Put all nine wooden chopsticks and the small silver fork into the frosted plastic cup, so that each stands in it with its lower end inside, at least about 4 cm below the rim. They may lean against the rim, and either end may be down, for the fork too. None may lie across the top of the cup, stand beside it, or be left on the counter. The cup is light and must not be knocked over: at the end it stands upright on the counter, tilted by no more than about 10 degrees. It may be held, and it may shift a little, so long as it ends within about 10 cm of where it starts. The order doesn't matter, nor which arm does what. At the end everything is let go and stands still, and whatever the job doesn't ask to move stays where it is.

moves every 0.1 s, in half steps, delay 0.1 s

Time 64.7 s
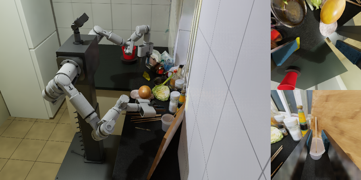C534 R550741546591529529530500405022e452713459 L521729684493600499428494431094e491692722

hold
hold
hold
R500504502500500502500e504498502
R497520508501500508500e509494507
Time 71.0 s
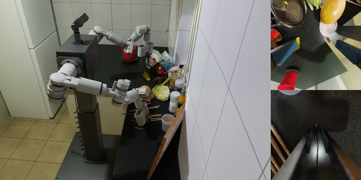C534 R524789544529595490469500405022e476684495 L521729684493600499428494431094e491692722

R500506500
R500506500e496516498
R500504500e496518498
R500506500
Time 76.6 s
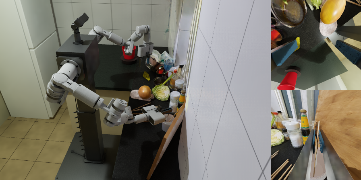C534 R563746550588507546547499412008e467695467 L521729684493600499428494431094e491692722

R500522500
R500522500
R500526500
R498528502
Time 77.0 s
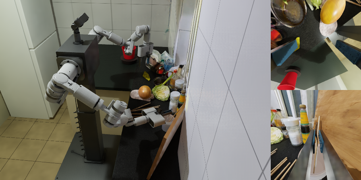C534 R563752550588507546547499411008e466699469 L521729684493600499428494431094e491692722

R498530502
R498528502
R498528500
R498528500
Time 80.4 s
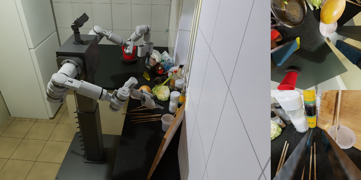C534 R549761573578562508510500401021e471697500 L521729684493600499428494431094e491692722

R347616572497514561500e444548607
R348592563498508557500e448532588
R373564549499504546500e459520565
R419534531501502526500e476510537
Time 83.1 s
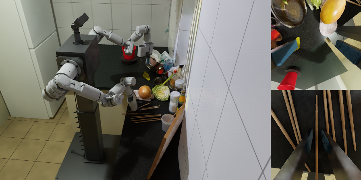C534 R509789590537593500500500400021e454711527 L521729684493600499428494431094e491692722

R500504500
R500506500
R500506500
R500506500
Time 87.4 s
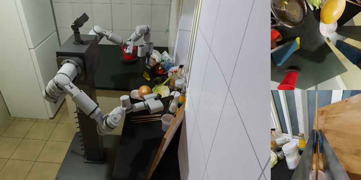C534 R565720551595490530530500405004e457712468 L521729684493600499428494431094e491692722

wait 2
R500512500
R498524500
R498528498
R498526500
R498528500
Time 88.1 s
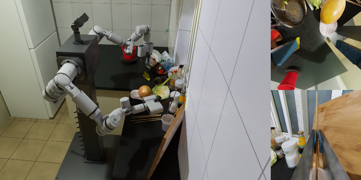C534 R564724551595490530530500405004e456714469 L521729684493600499428494431094e491692722

R496528500
R496528500
R498516500
R498516500
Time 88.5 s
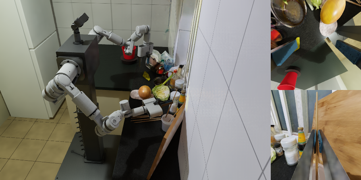C534 R564730551595490530530500405004e454717471 L521729684493600499428494431094e491692722

R498524500
R498528500
R498528500
R496528500
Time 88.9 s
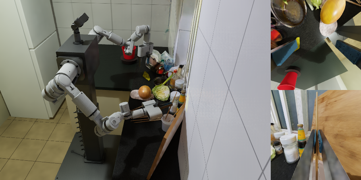C534 R564735551595490530530500405004e453719473 L521729684493600499428494431094e491692722

R496528500
R498528500
R498516500
R498516500
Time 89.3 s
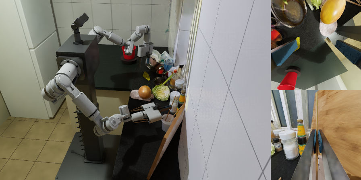C534 R563741551595490530530500405004e451721475 L521729684493600499428494431094e491692722

R498524500
R498528500
R496528500
R496528500
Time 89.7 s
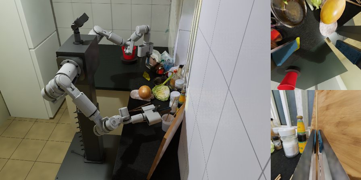C534 R563746550595490530530500405004e450722477 L521729684493600499428494431094e491692722

R498526500
R498526500
R498516502
R498504502500500500518
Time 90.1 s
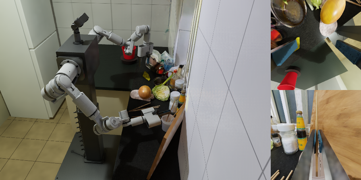C534 R562751550595490530530500405004e450724480 L521729684493600499428494431094e491692722

R498500500500500500518
R500500500500500500511
hold
hold
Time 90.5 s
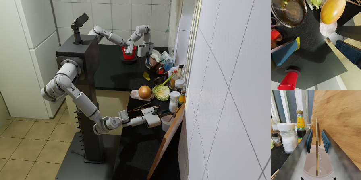C534 R562751551595490530530500405021e449724480 L521729684493600499428494431094e491692722

hold
R469478489496500515530
R467476490494500515530
R452466483498498522520
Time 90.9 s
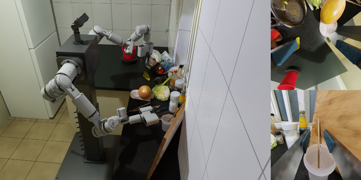C534 R558749550595496531531499405039e449722473 L521729684493600499428494431094e491692722

R431452474491500531536
R421446475492500537530
R426446466488502536519
R421440475492500535506
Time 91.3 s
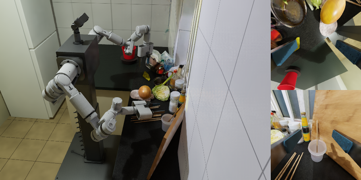C534 R544738546594519530530500405079e452711457 L521729684493600499428494431094e491692722

R460468482494500521500e554398480
R493488495
hold
hold
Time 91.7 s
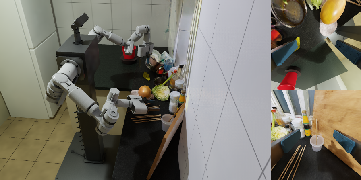C534 R536732543591531529530501405082e460695452 L521729684493600499428494431094e491692722

hold
R502506502e500502504
R507524507497502506500e508504513
R513548513493502513500e515502528
R516570518490502519500e521502540
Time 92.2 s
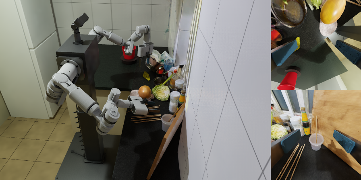C534 R538737543590535527529499404082e461696455 L521729684493600499428494431094e491692722

R517584524487504524500e526502555
R514592531487506528500e530502567
R508596535487506532500e531500575
R500598538488508534500e529496581
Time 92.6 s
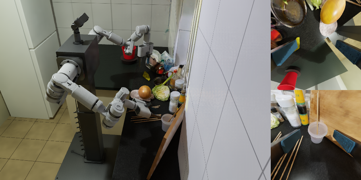C534 R541756547582554519525495403082e466696466 L521729684493600499428494431094e491692722

R495590541488508534500e526494588
R485582546490506535500e522492588
R476572551494508535500e516488591
R470560554496510535500e512486591
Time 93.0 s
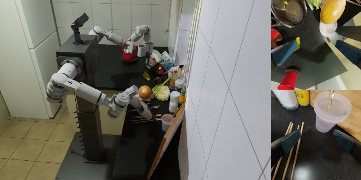C534 R539775556566575509521493403082e472695485 L521729684493600499428494431094e491692722

R466544558497508530500e506484588
R465534560499508528500e501484582
R464524558501506526500e498484575
R466514554504506520500e497484561
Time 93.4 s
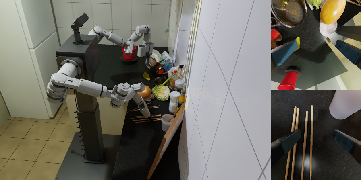C534 R532785568548588504516495401082e473692503 L521729684493600499428494431094e491692722

R473508545504506516500e495486549
R480504534503504512500e494490537
R488500521503502506500e496494521
R497498508e499498508
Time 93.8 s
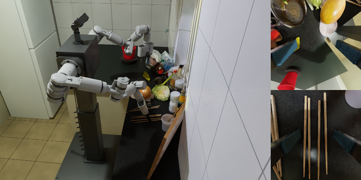C534 R527786576538592504513500401082e472689513 L521729684493600499428494431094e491692722

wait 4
R498502500
R498504500
R500506500
R500506500
R498504500
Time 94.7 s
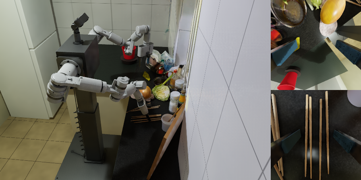C534 R527787577538593505513500401082e472689513 L521729684493600499428494431094e491692722

R498504500e492520501
Re492522499
R498506500
R500506500
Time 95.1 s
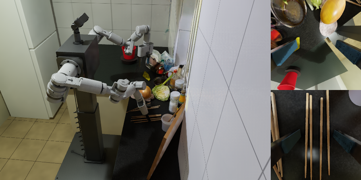C534 R527788577538593505513500401082e471692513 L521729684493600499428494431094e491692722

R500506500
R500504500
R500504500
R500504500e492516501
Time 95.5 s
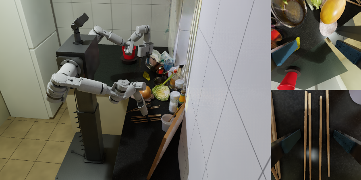C534 R527789576538593504513500401082e471693513 L521729684493600499428494431094e491692722

R498506500e492520501
R498508500
R500506500
R500504500
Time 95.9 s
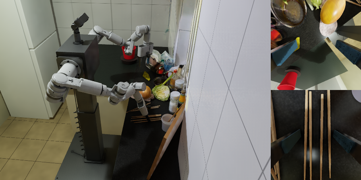C534 R527790577538593505513500401082e470695513 L521729684493600499428494431094e491692722

R498504500
R500506500
R500506500e492516503
R500500500
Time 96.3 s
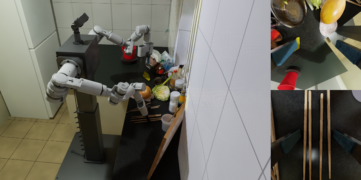C534 R527790577538592505513500401082e469696513 L521729684493600499428494431094e491692722

R500500500
R500506498
R500498500
R495504509
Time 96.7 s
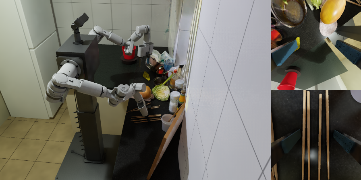C534 R527790575538593504513500401081e469697512 L521729684493600499428494431094e491692722

R496502504500500500460
R500500500500500500460
R500500500500500500460
R500502500500500500460
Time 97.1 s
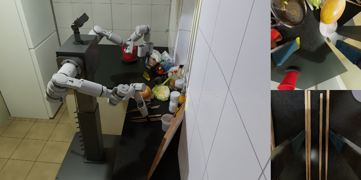C534 R527790576538592505513500401051e469697513 L521729684493600499428494431094e491692722

R500502500500500500460
R500500500500500500469
R500500500500500500479
R500500498500500500479
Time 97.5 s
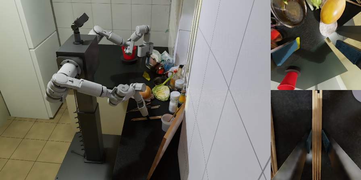C534 R527790576538592505513500401022e469697513 L521729684493600499428494431094e491692722

R500500500500500500479
hold
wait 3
R504462498501500492490
R508424495502498484490
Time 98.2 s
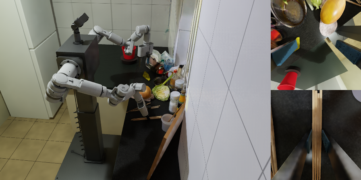C534 R527789576539592505513500401022e469697512 L521729684493600499428494431094e491692722

R515416492503494473490
R521424486504496467490
R524426481504494463490
R528430481504494465490
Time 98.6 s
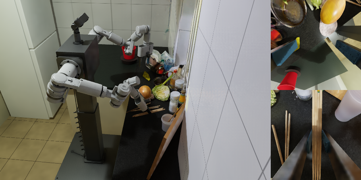C534 R529772575556582509516500401022e473692502 L521729684493600499428494431094e491692722

R532430480506494465490e503496455
R534430478506496465490e501500456
R537432474506496465490
R537436474506496465490
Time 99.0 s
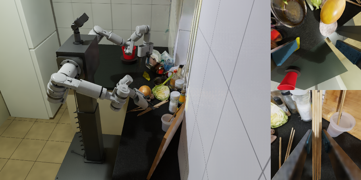C534 R536757571575564515520500402022e474690492 L521729684493600499428494431094e491692722

R540436475506496465490
R539436473508494465490
R541440471508494467490
R545440469506496465490
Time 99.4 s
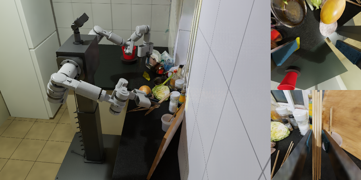C534 R545743565589541521523500403022e473690483 L521729684493600499428494431094e491692722

R543442469508496465490
R545442469508494465490
R545446467508494467490
R547444467508496467490
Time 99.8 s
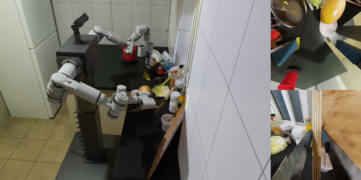C534 R554730559595515527527500404022e471692475 L521729684493600499428494431094e491692722

R547448467508496467490
R547450467510496465490
R526472481506498481490
R506494495
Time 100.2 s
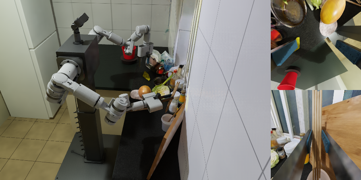C534 R564720552595491530530500405022e468695471 L521729684493600499428494431094e491692722

hold
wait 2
R500510500
R498524500
R496528500
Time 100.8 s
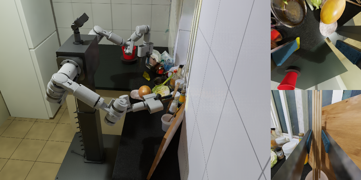C534 R564721551595490530530499405022e468697471 L521729684493600499428494431094e491692722

R498528500
R498528500
R496530500
R496528500
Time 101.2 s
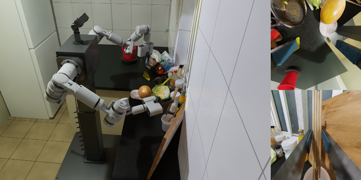C534 R564727551595490530530500404022e467700472 L521729684493600499428494431094e491692722

R498520500
R498518500
R498524500
R498530500
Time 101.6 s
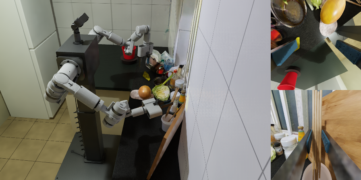C534 R563731551595490530530500404022e465703474 L521729684493600499428494431094e491692722

R498528500
R496528500
R496528500
R498528500
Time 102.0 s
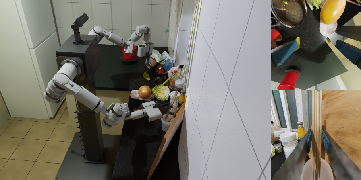C534 R563738551595490530530500404022e464707476 L521729684493600499428494431094e491692722

R498518500
R496518500
R498524500
R498528500
